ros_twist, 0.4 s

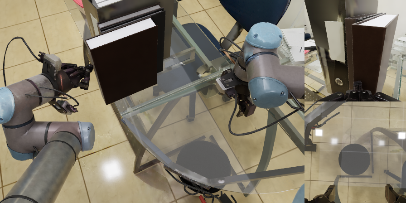R 523 -412 109, -1 1 -100, 100 3 -1, 87. L 770 -15 198, 48 -74 -47, -84 -53 -2, 0. Camera 204 -3 871, 48 -19 -86, -38 -92 -1

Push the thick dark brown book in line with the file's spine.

right_twist: {linear: {x: 0.000, y: 0.000, z: 0.000}, angular: {x: 0.00, y: 0.00, z: 0.00}}
right_gripper: {position: 0.087}
left_twist: {linear: {x: 0.001, y: -0.028, z: 0.002}, angular: {x: 0.00, y: 0.00, z: 0.00}}
left_gripper: {position: 0.000}
